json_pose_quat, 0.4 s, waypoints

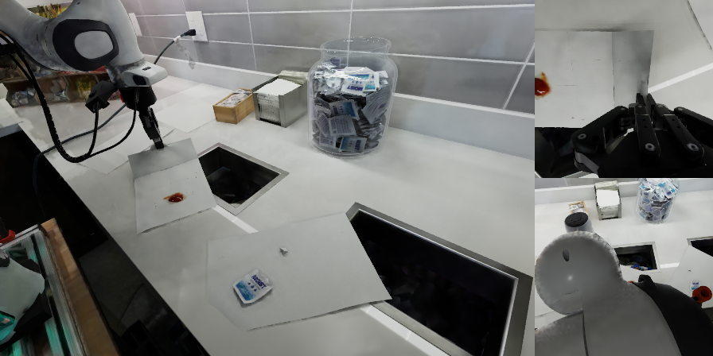R 426 116 68, 0 -1 -100, 37 93 0, 8. Camera 224 -575 404, 51 61 -61, 71 -70 -11
{"arm": {"position": [0.426, 0.116, 0.068], "rotation": [0.003, 0.187, 0.982, -0.003], "gripper": 0.008}}

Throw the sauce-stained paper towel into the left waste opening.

{"arm": {"position": [0.420, 0.114, 0.073], "rotation": [-0.003, 0.184, 0.983, -0.002], "gripper": 0.000}}
